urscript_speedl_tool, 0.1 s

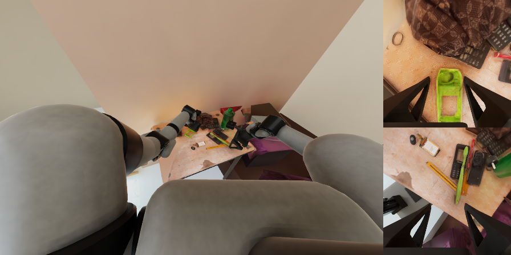R 251 502 369, -31 93 22, 58 0 82, 70. L 27 586 564, 23 91 34, 82 0 -57, 71. Base. Camera 599, 1 72 70, 100 -2 0

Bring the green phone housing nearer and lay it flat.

speedl(in_tool([0.000, 0.000, 0.000, 0.00, 0.00, 0.00]), a=5) # right
rq_move(56) # right
speedl(in_tool([0.011, 0.004, -0.005, -0.02, 0.03, 0.01]), a=5) # left
rq_move(134) # left
set_base([0.000, 0.000, 0.00])
